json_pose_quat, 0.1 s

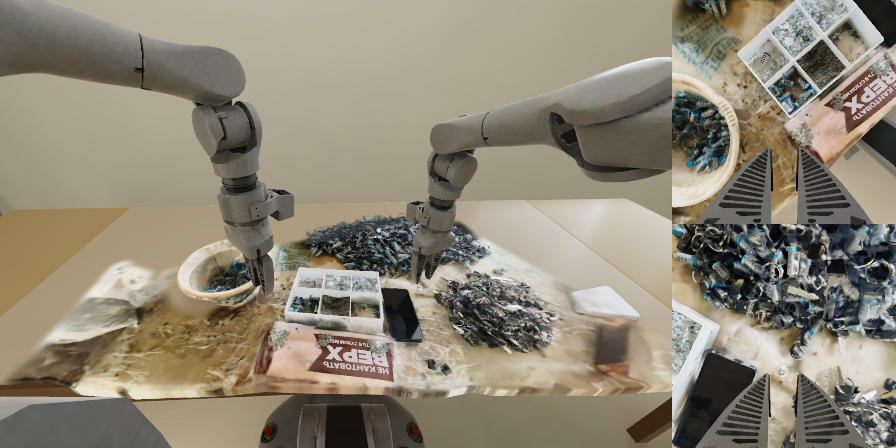R 335 -224 53, 2 0 -100, 42 -91 1, 34. L 195 184 161, 0 0 -100, -71 -70 0, 32. Base. Camera -230 25 598, 84 0 -55, 0 -100 0
{"right": {"position": [0.335, -0.224, 0.053], "rotation": [0.004, 0.977, 0.215, 0.010], "gripper": 0.034}, "left": {"position": [0.195, 0.184, 0.161], "rotation": [0.002, 0.923, -0.384, -0.002], "gripper": 0.032}, "base": [0.000, 0.000, 0.000]}

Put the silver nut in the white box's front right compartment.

{"right": {"position": [0.336, -0.221, 0.050], "rotation": [0.002, 0.976, 0.216, 0.012], "gripper": 0.035}, "left": {"gripper": 0.034}}
